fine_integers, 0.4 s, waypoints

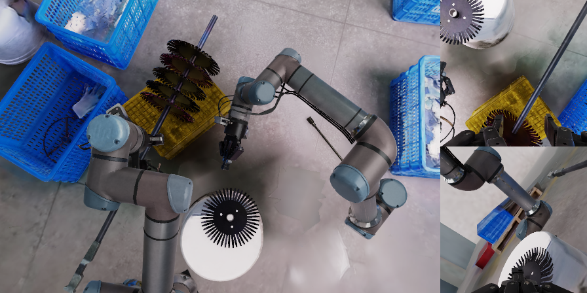R 373 74 340, -73 65 -20, 51 33 -79, 1. L 524 265 546, 10 -7 -99, 39 92 -2, 55. Camera 278 141 1463, 15 -7 -99, -44 -90 0
37289,7368,33992,-13166,-11937,1522,60,52424,26472,54632,6075,29670,-731,5474

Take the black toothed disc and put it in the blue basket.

34465,4810,27836,-14009,-9443,4520,2807,52420,26466,54631,6078,29669,-733,5473
